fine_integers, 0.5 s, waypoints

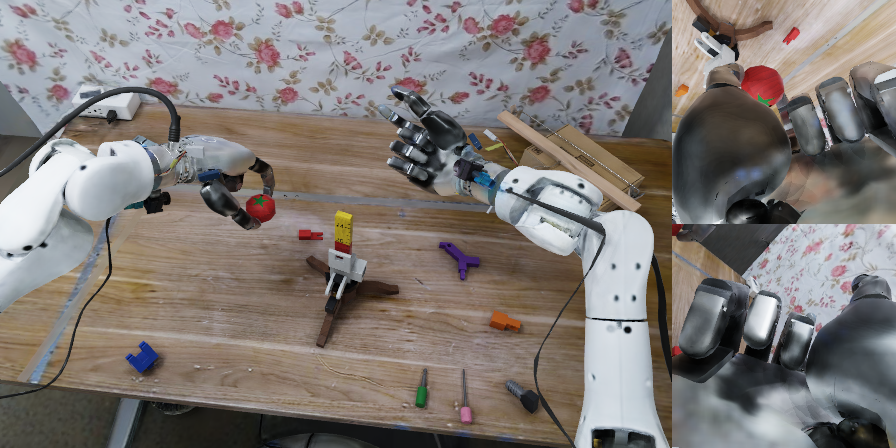R 645 -78 378, 61 66 45, -37 -26 89, 52, tips 26 -128 249, 26 -191 248, 29 -143 144, 51 -138 138, 63 -148 117. L 527 115 258, -6 -24 -97, 99 -15 -3, 42, tips -46 145 231, -45 198 231, -14 157 133, 6 159 130, 23 168 117. Camera 36 -36 891, 60 4 -80, 6 -100 0
64502,-7779,37790,4413,12919,20146,5174,2625,-12801,24866,2645,-19143,24803,2861,-14282,14443,5080,-13850,13772,6313,-14825,11702,52725,11527,25766,22588,19484,-3084,4155,-4595,14486,23076,-4544,19824,23077,-1407,15720,13291,568,15939,12990,2346,16841,11707

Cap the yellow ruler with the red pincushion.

64544,-7623,37954,4387,12926,20181,5402,2636,-12831,24860,2659,-19099,24795,2861,-14282,14443,5080,-13850,13772,6313,-14826,11702,52443,1849,27655,23865,17881,-3266,0,-4595,14484,23077,-4544,19823,23076,-1411,15727,13283,572,15933,12997,2345,16842,11706
